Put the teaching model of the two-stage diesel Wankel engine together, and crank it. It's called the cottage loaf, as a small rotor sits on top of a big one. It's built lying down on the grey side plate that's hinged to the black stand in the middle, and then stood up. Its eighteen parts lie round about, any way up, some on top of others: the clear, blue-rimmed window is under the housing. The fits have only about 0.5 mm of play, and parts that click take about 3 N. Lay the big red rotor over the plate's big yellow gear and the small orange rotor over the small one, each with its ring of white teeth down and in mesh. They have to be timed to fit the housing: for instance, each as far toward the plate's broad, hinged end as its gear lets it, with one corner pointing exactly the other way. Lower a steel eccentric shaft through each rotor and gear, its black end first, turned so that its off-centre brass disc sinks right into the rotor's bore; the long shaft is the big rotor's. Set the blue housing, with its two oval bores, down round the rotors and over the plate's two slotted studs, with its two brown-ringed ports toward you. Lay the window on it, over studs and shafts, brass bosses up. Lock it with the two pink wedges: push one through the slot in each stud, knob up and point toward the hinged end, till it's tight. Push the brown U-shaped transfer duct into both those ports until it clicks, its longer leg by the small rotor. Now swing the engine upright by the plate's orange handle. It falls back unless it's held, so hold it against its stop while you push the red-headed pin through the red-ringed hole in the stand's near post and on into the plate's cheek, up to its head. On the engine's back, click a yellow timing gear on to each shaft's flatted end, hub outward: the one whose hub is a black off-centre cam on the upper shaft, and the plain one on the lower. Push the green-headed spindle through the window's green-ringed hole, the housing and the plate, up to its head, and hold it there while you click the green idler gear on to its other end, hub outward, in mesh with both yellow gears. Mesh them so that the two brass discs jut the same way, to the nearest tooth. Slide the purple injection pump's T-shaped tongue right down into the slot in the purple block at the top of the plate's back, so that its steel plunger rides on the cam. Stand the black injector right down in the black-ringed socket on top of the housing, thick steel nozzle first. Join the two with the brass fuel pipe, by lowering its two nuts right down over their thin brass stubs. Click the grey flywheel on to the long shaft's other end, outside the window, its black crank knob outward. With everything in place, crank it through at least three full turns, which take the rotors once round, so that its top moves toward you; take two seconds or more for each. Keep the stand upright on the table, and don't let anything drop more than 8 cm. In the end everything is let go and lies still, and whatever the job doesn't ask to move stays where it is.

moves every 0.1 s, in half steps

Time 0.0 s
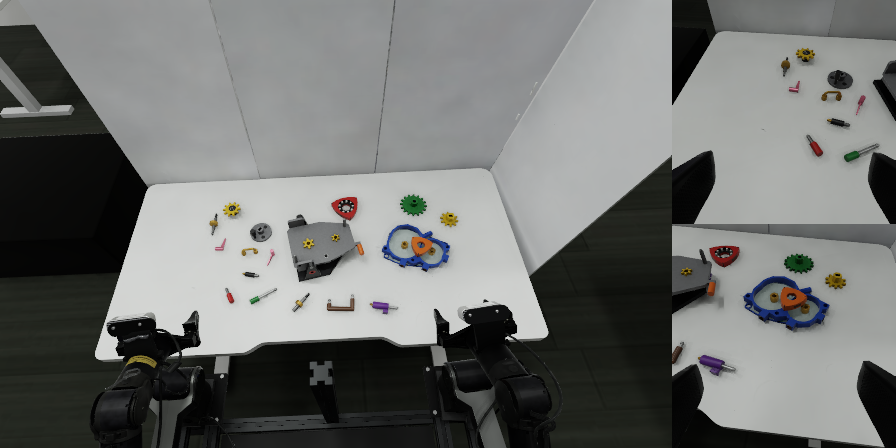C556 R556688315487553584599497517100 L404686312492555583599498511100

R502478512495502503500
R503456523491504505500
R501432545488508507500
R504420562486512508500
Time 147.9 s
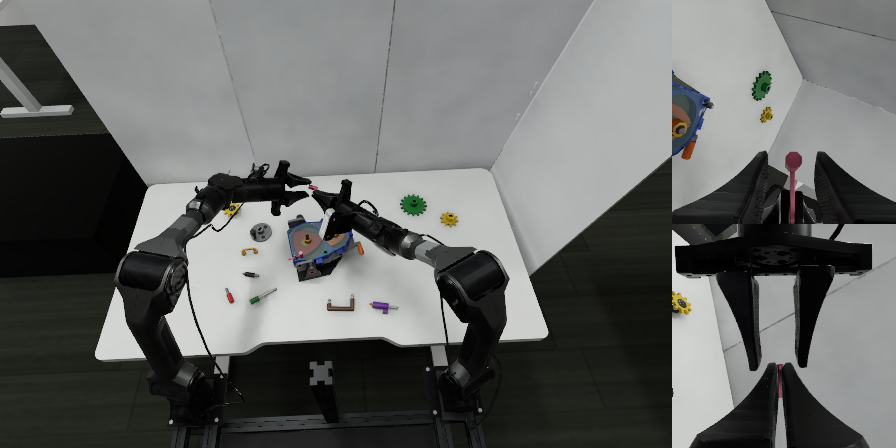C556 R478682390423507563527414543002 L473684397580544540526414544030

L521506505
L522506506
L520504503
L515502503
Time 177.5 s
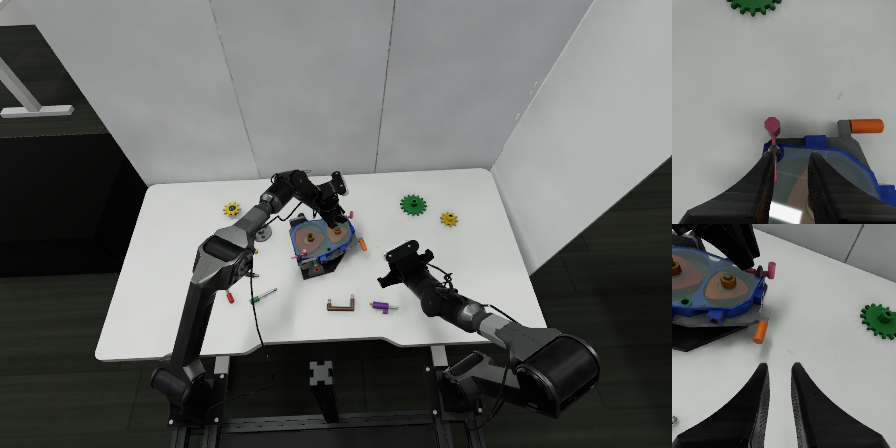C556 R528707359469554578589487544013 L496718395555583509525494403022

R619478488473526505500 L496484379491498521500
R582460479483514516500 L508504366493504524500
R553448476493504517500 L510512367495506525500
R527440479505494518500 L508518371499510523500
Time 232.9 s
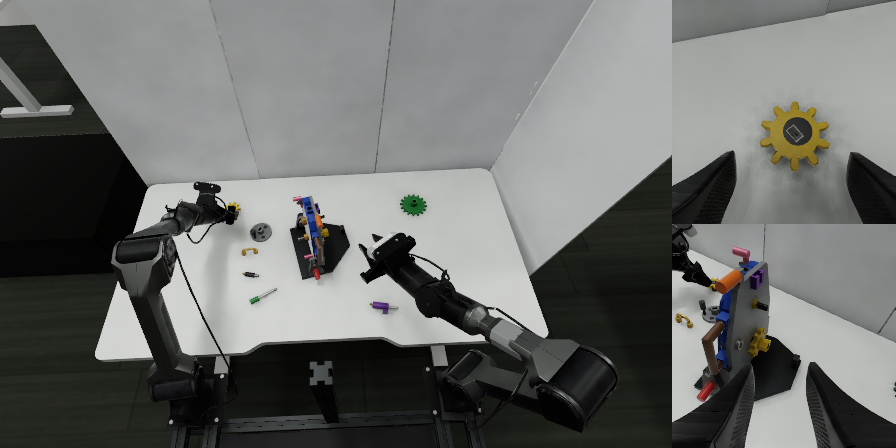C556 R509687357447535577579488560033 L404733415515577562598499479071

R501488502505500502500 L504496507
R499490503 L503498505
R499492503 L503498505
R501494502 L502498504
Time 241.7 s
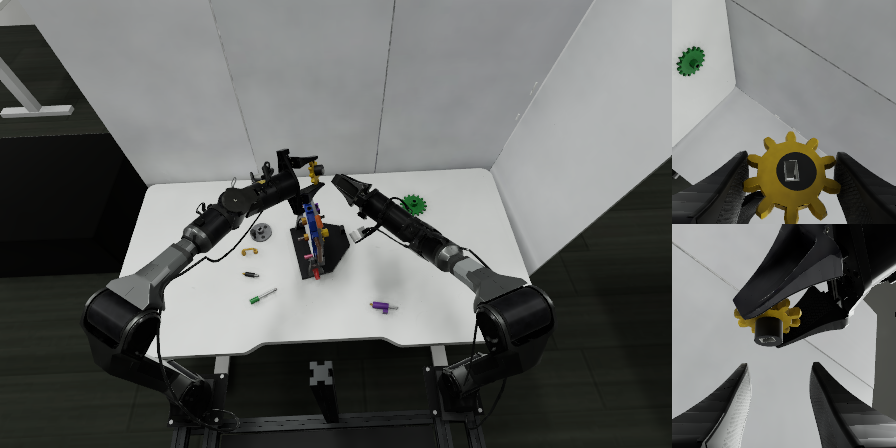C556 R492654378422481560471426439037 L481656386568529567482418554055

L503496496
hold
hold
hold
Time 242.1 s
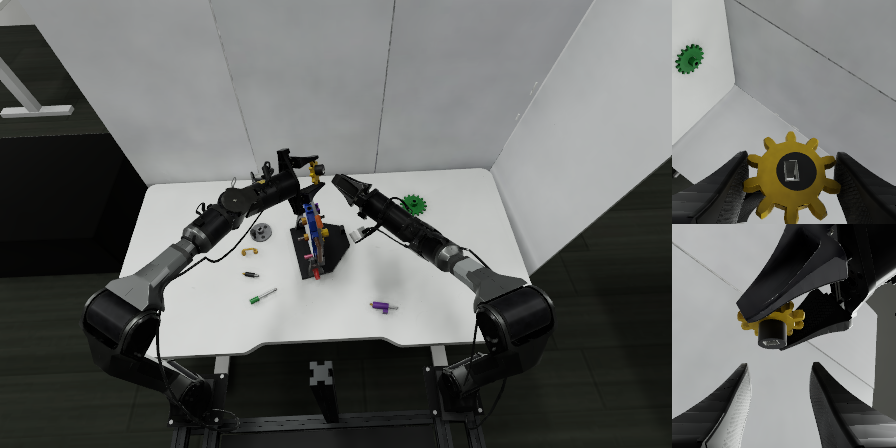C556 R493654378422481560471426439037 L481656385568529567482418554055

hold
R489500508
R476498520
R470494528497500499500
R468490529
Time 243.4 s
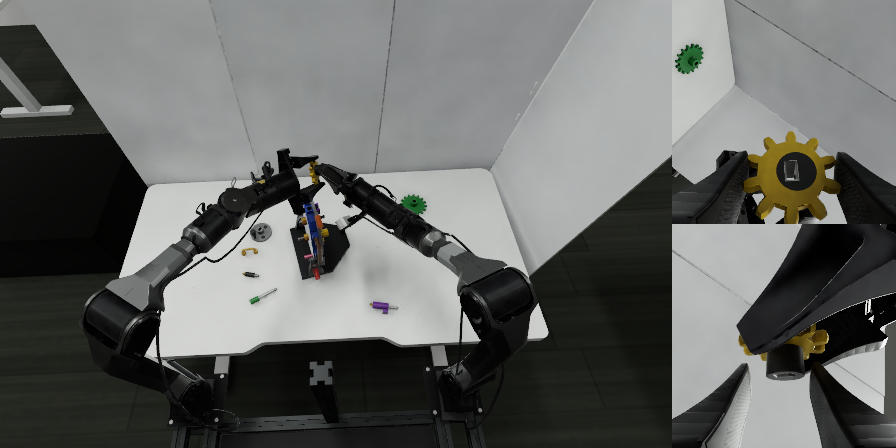C556 R484654386421482559472425440037 L481656385568529567482418554055

R489494508
R492494507
R496494505
R496494502
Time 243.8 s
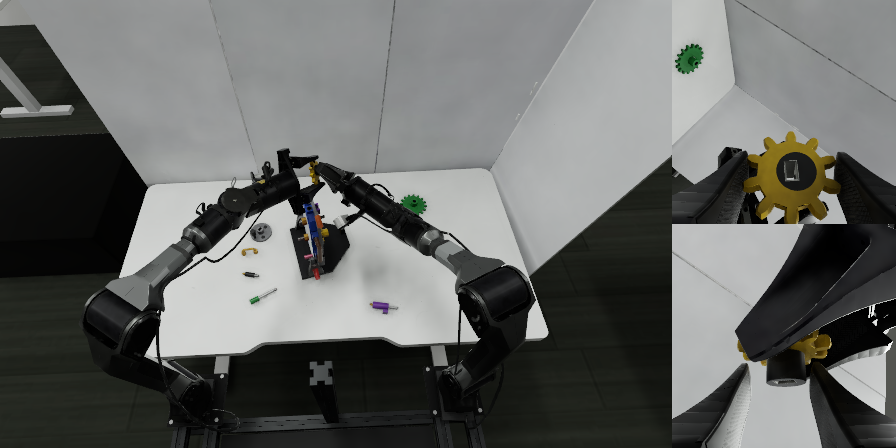C556 R484654386421483559472425440037 L481656385568529567482418554055

R496494502
R496494502
R499496503
R498496501500502500463
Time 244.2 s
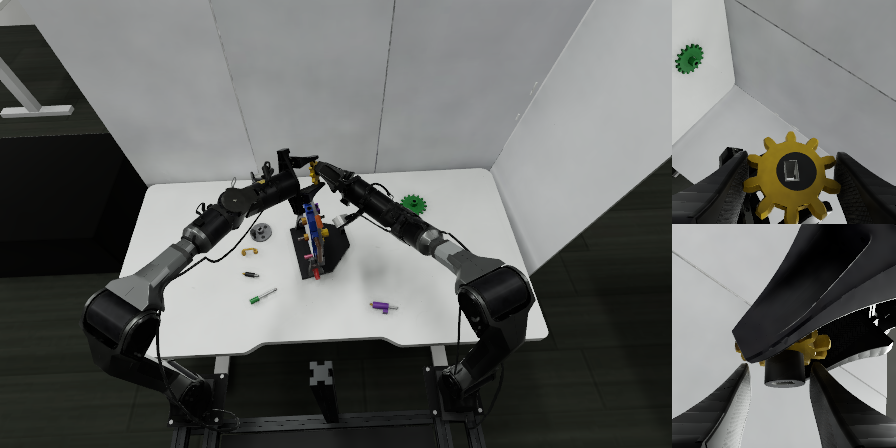C556 R483653386421483559472425441030 L481656385568529567482418554055

R500498500500500500463
R501500502500500500478
R503500501500502500478
R500502500500500500478
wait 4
L500498500500500500514
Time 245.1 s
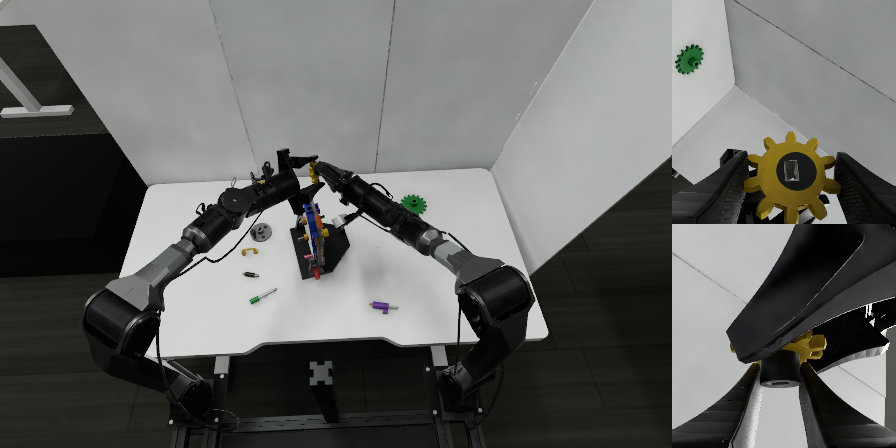C556 R483653386421482559472425440023 L481656385568529567482418554055

L500498500500500500512
L500500500500500500509
hold
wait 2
L482494487
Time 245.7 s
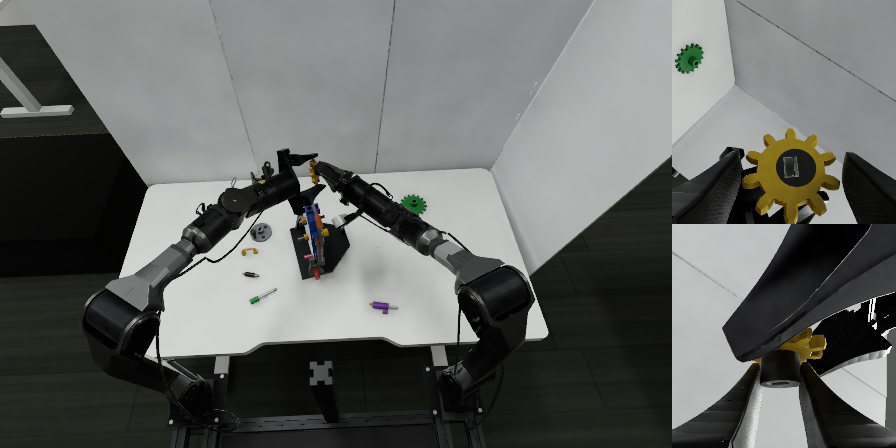C556 R483653386422482560472425441023 L481656385568528567481418554066

L462490473
L433494468505492509500
L410504476507488517500
L389522505514478531500
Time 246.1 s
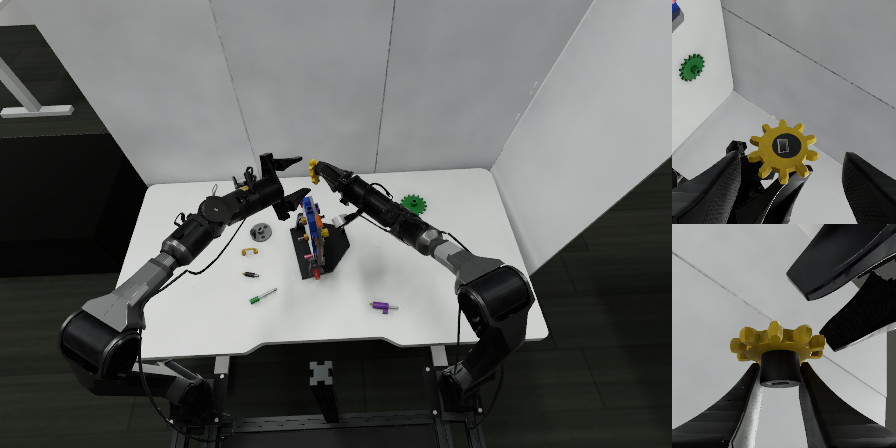C556 R483653386422482560472425441023 L471653380565529571483415550066

L377534530520470541500
R498526505484496500490 L370536541525466550500
R498554513470492500490 L364530546529464555500
R507588517451488502490 L356520541533464557500
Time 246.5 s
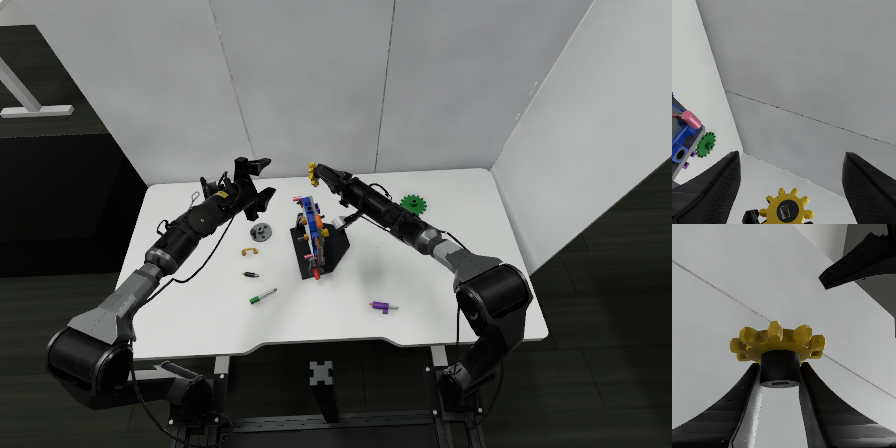C556 R482658387420487558474419447023 L451658385544533584501407536066

R520608524440488503490 L353512536534466559500
R533622523431490507490 L355500526537470564500
R541630521428490509490 L358492520539472568500
R541632517426488515490 L370484507542478573500
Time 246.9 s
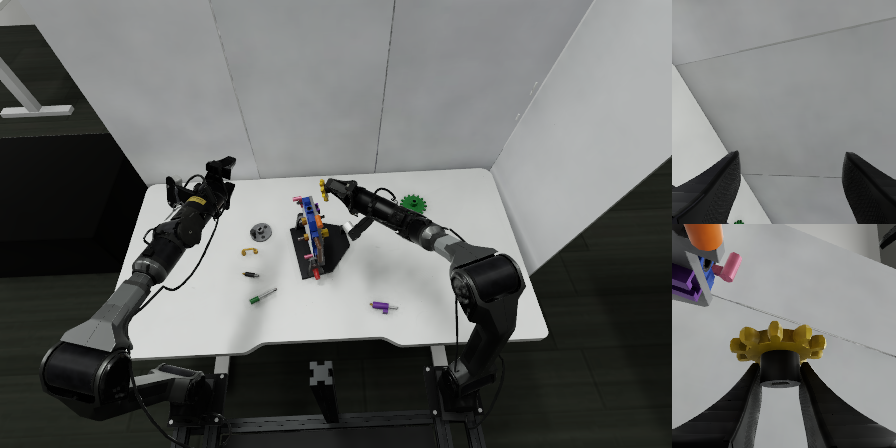C556 R487675391418504557478406474023 L431659388522528594526406522066

R536630512426486519490 L381478498542482577500
R522620506433482523490 L401476485539490581500
R511612503440480523490 L418476478536494580500
R487584498454482520490 L443484470534502580500
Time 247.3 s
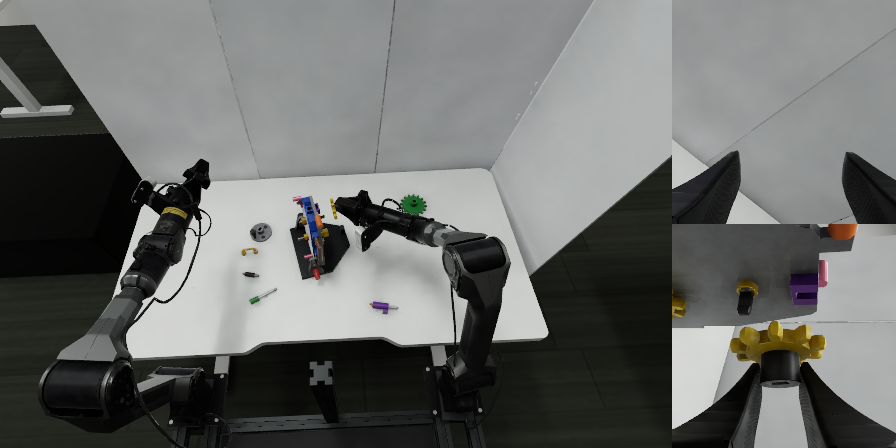C556 R492698392413516547489401513023 L413656387506513599564423507066

R470558496467486518490 L459490463530508581500
R475524495482492512490 L485508456524518582500
R482502496493494508490 L506522449518526584500
R490490499498496505490 L529548439509536579500
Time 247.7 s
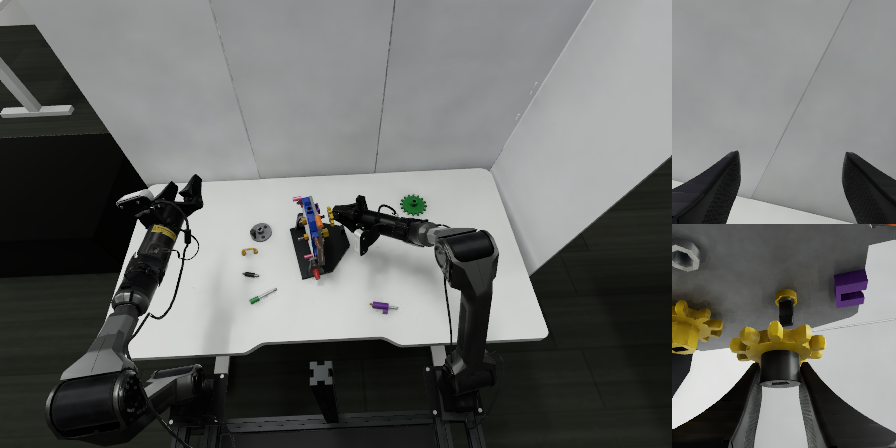C556 R490707392410517540494404527023 L408657378512502599593465490066

R496488500 L543568432502540576500
R496490500 L552590424492546566500
R495492498 L557602420486546558500
R496494497 L553600421482544546500
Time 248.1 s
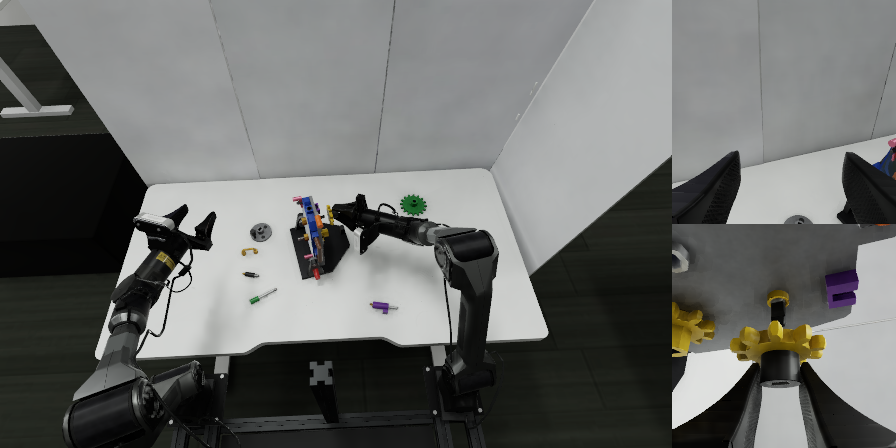C556 R489706392410516540495404527023 L414669368531512594595499469066

R496496497 L550598423479540536500
L540586431480534527500
L535576438481528519500
L521548459487518509500
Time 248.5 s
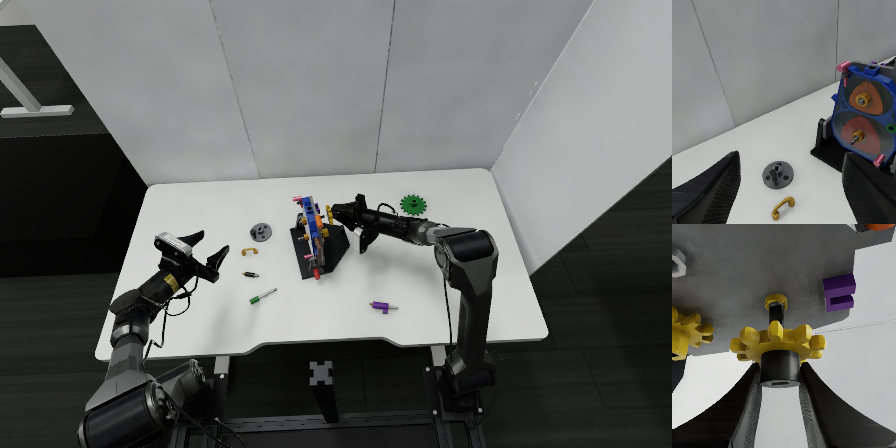C556 R489706392409515539496404527023 L421684355546530584585513449066

L511524478492510502500
L504510491
L504504495
L504504498
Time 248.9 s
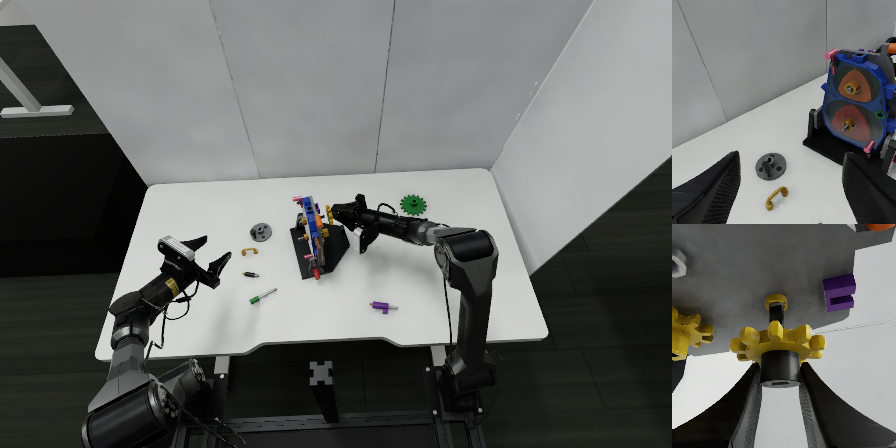C556 R489706392409515539496404527023 L422685354548532582583514446066

L504504498
L502504499
L502504499
hold
hold
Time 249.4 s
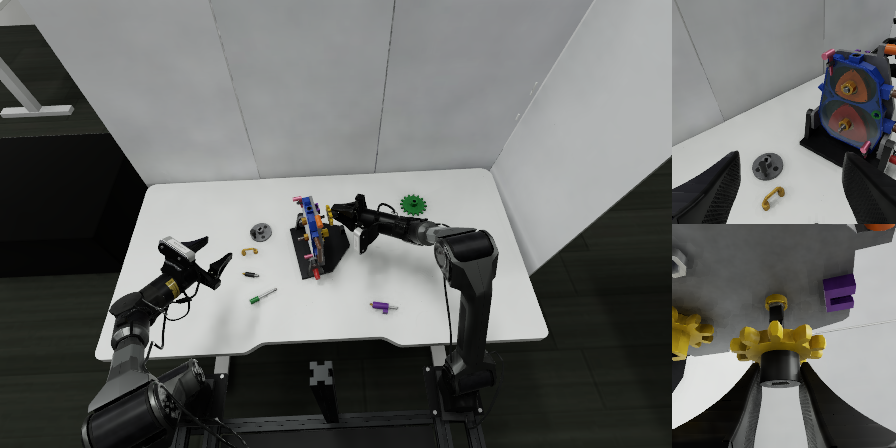C556 R489706392409515539496404527023 L422685353548532581583513446066

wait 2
R497500499
R495500498
R492500498
R493500499
R494500501
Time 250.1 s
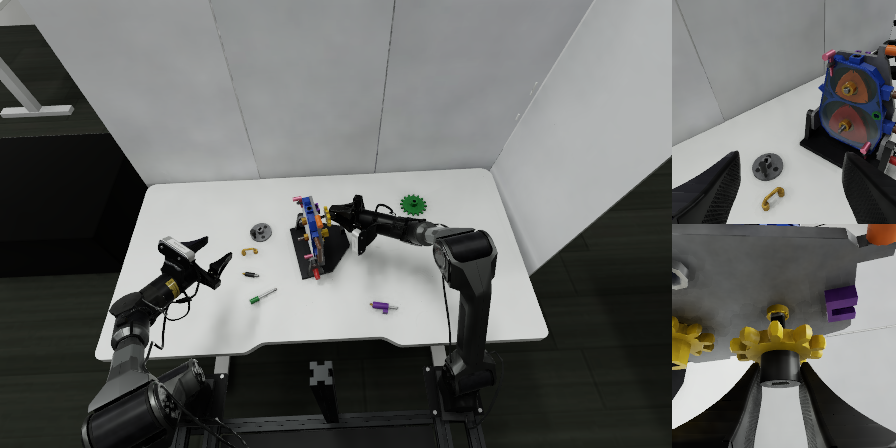C556 R487705391409515538495404527023 L422685353548532581583512446066

R495500503
R495502503
R495502503
R492502502
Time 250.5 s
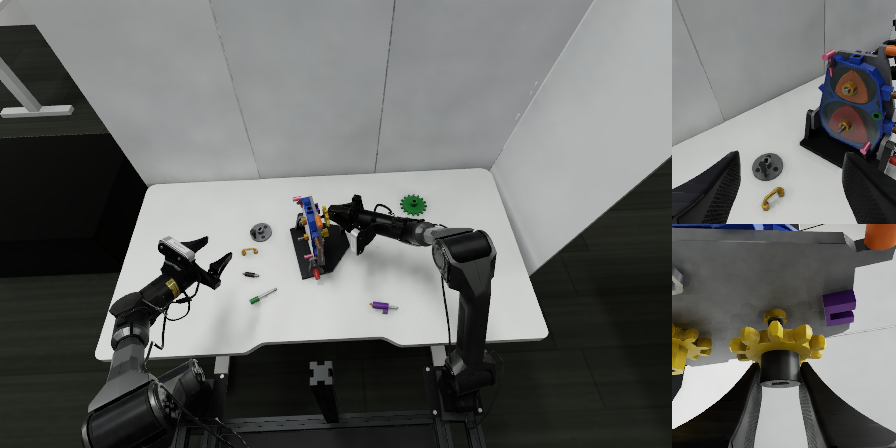C556 R486705391409515538496404527023 L422685353548532581583512446066

R489504501
R487502498
R487500498
R490500499
